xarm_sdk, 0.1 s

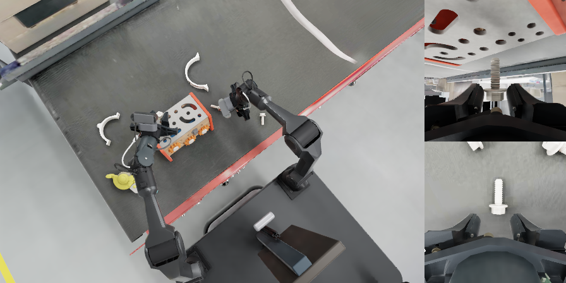R 393 -297 52, 11 -4 -99, -95 30 -12, 40. L 510 9 224, 60 -63 -48, 72 70 -2, 28. Camera 165 47 1021, 18 -15 -97, -64 -77 1
right.set_servo_cartesian([393.2, -297.2, 51.7, -173.1, -0.3, -107.7])
right.set_gripper_position(398)
left.set_servo_cartesian([509.8, 8.9, 224.2, -177.7, 61.0, 136.3])
left.set_gripper_position(281)

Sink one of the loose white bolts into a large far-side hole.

right.set_servo_cartesian([387.0, -303.6, 49.9, -174.2, -1.6, -108.1])
right.set_gripper_position(409)
left.set_servo_cartesian([510.8, 11.8, 225.4, -179.5, 61.1, 135.2])
left.set_gripper_position(0)
